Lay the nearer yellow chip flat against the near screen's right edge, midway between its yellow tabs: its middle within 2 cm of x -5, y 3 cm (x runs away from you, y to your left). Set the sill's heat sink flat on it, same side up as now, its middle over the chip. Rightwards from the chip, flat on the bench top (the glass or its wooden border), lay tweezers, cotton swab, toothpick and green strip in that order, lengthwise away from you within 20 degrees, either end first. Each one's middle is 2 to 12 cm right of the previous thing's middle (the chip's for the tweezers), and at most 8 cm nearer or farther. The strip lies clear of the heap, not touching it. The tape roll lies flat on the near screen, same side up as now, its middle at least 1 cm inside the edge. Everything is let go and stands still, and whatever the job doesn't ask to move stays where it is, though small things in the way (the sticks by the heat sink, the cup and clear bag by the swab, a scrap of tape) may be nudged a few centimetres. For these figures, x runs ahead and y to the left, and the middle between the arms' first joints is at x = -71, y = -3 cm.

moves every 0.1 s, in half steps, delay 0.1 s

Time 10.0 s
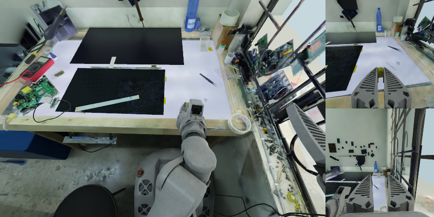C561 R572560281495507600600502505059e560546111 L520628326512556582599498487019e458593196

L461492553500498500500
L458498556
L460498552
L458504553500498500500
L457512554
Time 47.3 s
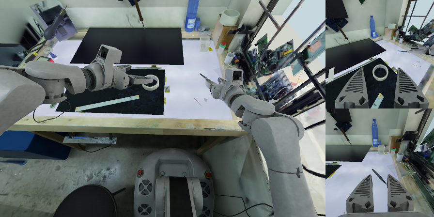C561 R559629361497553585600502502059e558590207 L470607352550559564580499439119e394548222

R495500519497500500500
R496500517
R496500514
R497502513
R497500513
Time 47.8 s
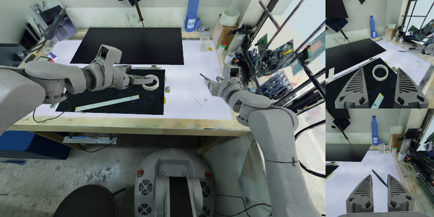C561 R559630364497555584600502502059e558588211 L470607352550559564580499439119e394548222

R497500513500500500500
R499498511
R499494508
R498494504
R498494504
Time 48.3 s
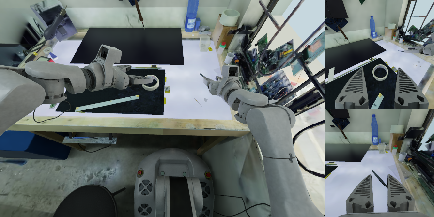C561 R558631366497555584600502502059e558588212 L470607352550559564580499439119e394548222

R500496503
R500496503
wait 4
R499510506499500498484
R499518511499500498484
R499518511500500500487
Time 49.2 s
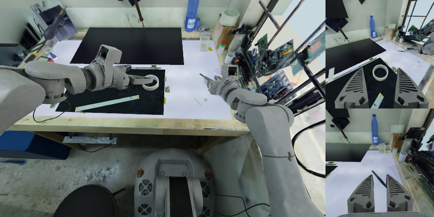C561 R558632367497555583600501502042e557587213 L470607352550559564580499439119e394548222

R500516510500500500494
R499514506
R498510504
R498504501500500500469
R498500501500500500469
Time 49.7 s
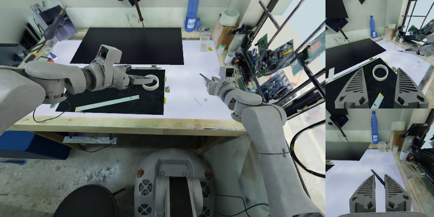C561 R558635369497555583600501502016e557587214 L470607352550559564580499439119e394548222

R498500501500500500489
hold
hold
hold
R500478500
R500456500
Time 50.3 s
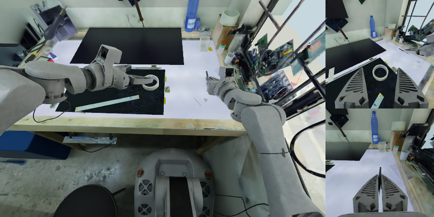C561 R558634369497555583600501502009e557587215 L470607352550559564580499439119e394548222

R502468499
R503490500
R504502499
R504502499
R503504497
R503504497
R503502497
hold
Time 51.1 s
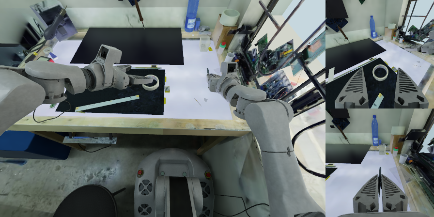C561 R558630369497555584600501502009e557586215 L470607352550559564580499439119e394548222

hold
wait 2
R471502490
R442504480500498500491
R424506474500494500491
R452506483
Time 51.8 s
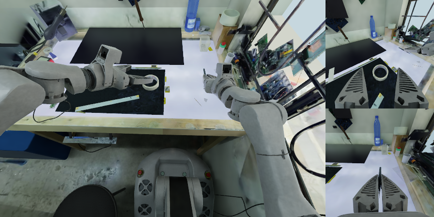C561 R549629366496555584600501504009e553586213 L470607352550559564580499439119e394548222

R452506483
R438504478500498500491
R426502476
R452502483
R457502486500496500491
